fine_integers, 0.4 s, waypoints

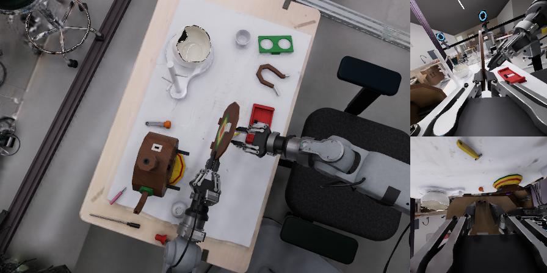R 412 -385 132, 81 33 -49, -34 94 8, 35. L 411 -310 156, 35 -94 -7, -91 -32 -27, 6. Camera 399 -233 1037, 8 -11 -99, -78 -62 1
41174,-38485,13183,-3159,20742,2895,3455,41133,-30989,15576,14246,-13111,16019,599

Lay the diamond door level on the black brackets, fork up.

42686,-37850,12337,-3176,20745,2892,3632,41136,-30985,15547,14239,-13120,16032,0
